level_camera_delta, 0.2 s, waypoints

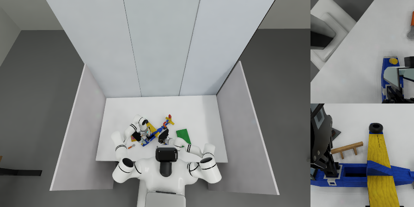R 30 1454 395, -33 87 37, 75 0 66, 48. L -94 1429 387, 12 98 -15, -65 19 74, 7. Camera 1522, -2 89 46, 100 2 0

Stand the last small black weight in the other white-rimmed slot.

R500500500500500500456 L501502500500500500495
